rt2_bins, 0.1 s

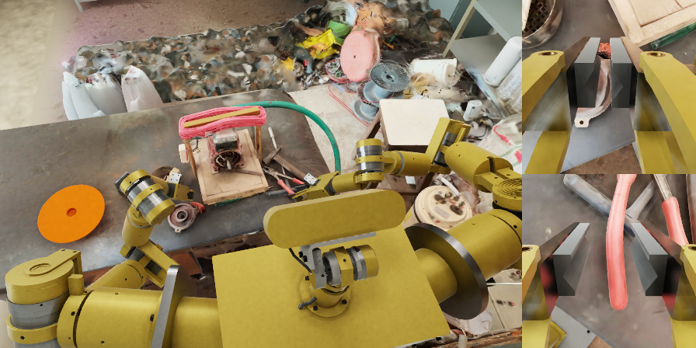R 393 -116 53, 43 35 -83, 62 -78 0, 32. L 405 246 136, 39 -14 -91, -34 -94 0, 7. Camera -148 111 1075, 53 -10 -84, -19 -98 0

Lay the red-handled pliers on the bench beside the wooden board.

0 128 128 127 128 128 128 168 128 128 128 128 128 128 230
